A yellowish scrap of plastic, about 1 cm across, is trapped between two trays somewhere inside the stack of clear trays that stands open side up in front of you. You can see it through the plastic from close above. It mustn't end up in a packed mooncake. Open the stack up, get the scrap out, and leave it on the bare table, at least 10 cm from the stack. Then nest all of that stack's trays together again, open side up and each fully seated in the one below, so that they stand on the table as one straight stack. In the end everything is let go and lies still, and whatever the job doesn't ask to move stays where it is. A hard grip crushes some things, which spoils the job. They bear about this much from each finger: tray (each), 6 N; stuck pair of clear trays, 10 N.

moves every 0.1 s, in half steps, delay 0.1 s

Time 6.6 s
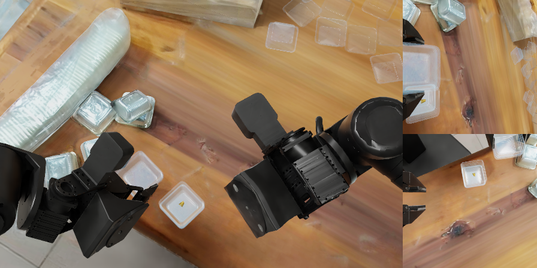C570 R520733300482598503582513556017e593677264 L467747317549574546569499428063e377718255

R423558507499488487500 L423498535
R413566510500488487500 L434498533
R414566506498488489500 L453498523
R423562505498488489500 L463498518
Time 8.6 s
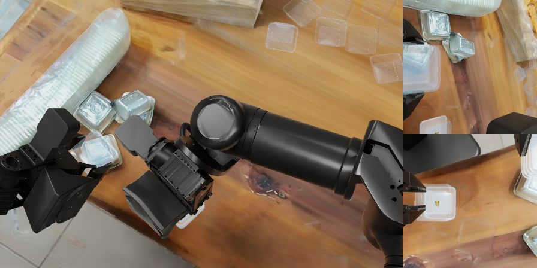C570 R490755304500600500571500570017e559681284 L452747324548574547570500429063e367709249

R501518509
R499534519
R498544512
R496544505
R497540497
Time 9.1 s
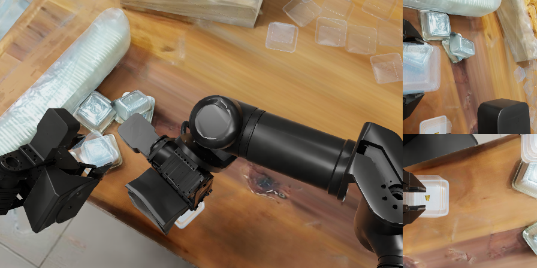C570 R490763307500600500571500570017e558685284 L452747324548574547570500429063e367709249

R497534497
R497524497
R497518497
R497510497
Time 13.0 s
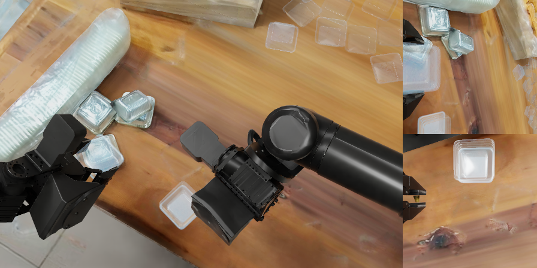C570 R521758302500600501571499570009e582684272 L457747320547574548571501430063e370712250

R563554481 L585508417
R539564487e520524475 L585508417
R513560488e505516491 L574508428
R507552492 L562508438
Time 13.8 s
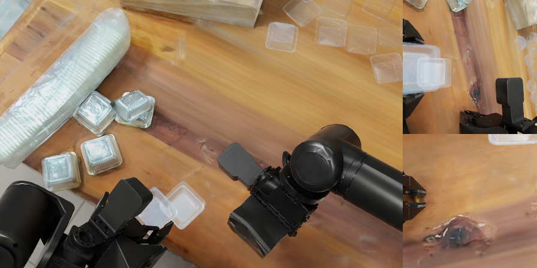C570 R530775299500600501572499570009e589691266 L480749298548574547570500429063e381724252

Re499490504
hold
hold
hold
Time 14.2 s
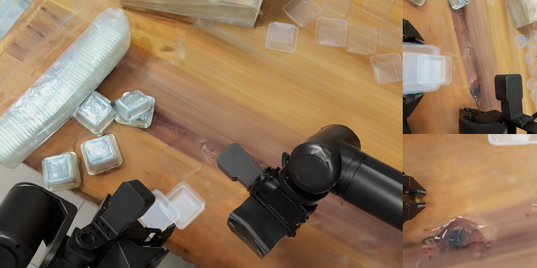C570 R530775299500600501572500570009e589690266 L480749298548574547570500429063e383724253

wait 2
R500500500498500499521 L515502512
R500500500498500499521 L531504525500498500500
R500500500500500500516 L542510535
L547516539
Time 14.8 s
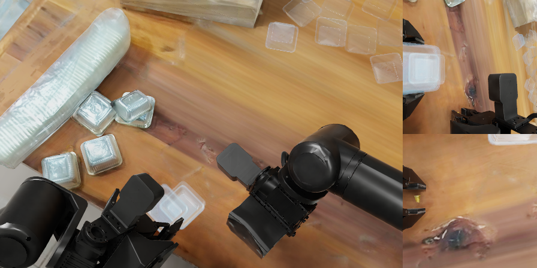C570 R530775299500600500571500570029e589688267 L487750303548574548571500429063e388726256

R502478501e505472504 L534530530
R502458501e507460505 L519540518
R518426503 L507544505
R532410501 L503540497
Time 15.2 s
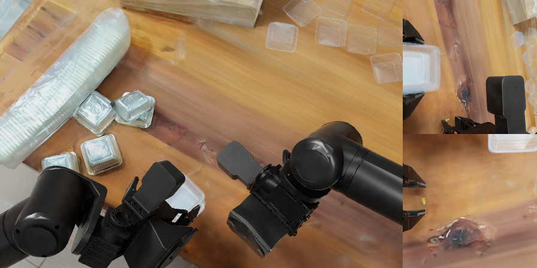C570 R531768298500600499572501570029e590684266 L491756307547574548571500429063e393728258

R542414503 L500530496
R542426501 L497522497
R536444501 L498512499
R527458502e515460482 L499506497
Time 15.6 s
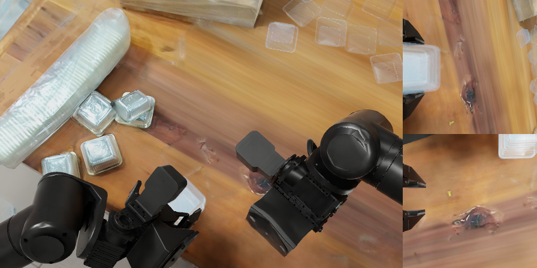C570 R539752297500600499572501570029e595675262 L491761307548574547571500429063e392730256

R515478501e507470492
R507490503
hold
hold
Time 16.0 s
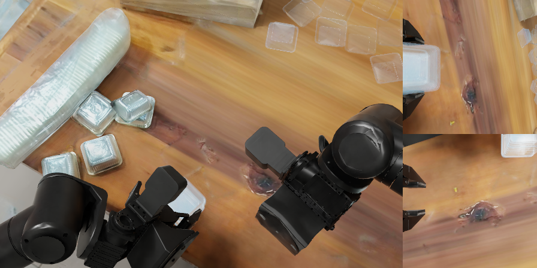C570 R540750297500600500571500570029e597672261 L491761306548574547571500429063e392730256

hold
L500500500500500500517
L500500500500500500517
L500500500500500500512
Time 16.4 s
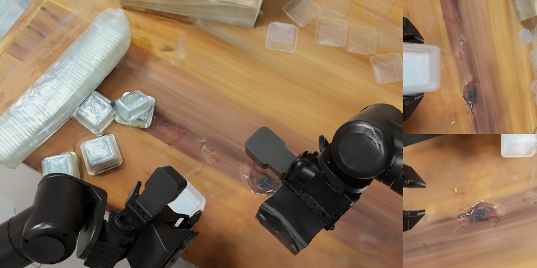C570 R540750297500600500571500570029e597672261 L491761306547574547571500429076e392730255

hold
hold
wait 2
L492490493
L486478486
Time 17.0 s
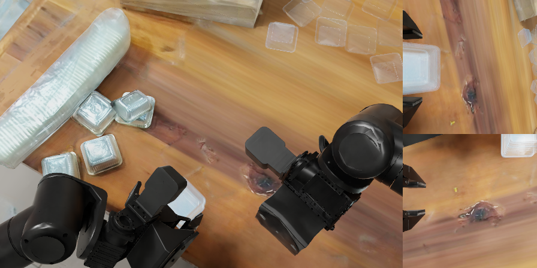C570 R540750297500600500572500570029e597672261 L490760305547574547571500429079e391729255

L477462481
L471452474
L463444469
L455440466
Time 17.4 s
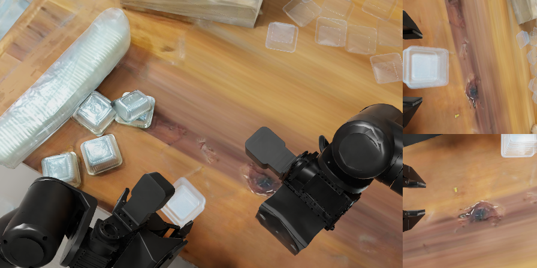C570 R540750297500600500572500570029e597672261 L484752300547575547571499429079e386726254

L459444472
L466452477
L475462482
L481470488
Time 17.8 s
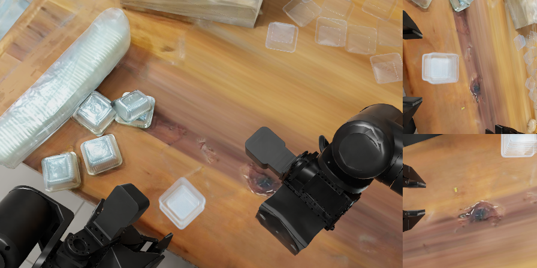C570 R540750297500600500572500570029e597671261 L477743294547575547571499429079e379722253

L491484496
L497492503
L499496504
L499496504
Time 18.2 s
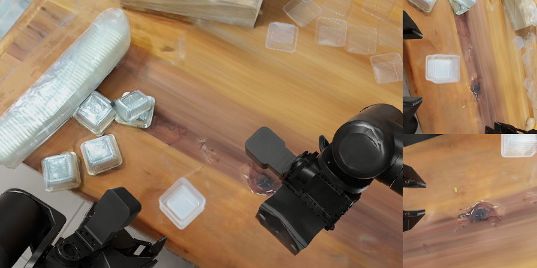C570 R540750297500600500572500570029e597671261 L476741293547574547571500429079e377720253

hold
hold
hold
hold
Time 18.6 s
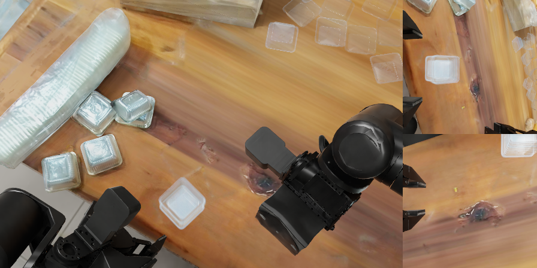C570 R540750297500600500572500570029e597671261 L476741293547574547571500429079e377720253

hold
hold
hold
hold
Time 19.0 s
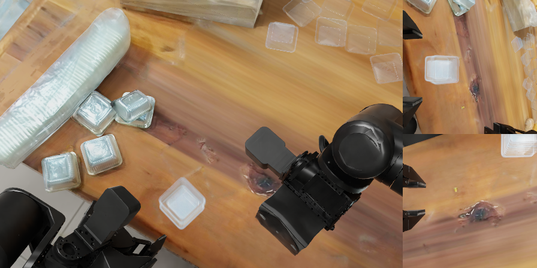C570 R540750297500600500572500570029e597671261 L476741293547574547571500429079e377720253

hold
hold
hold
hold
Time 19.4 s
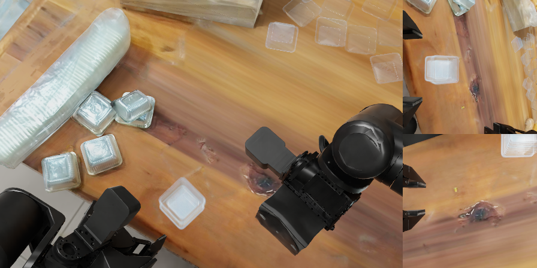C570 R540750297500600500572500570029e597671261 L476741293547574547571500429079e377720253

done
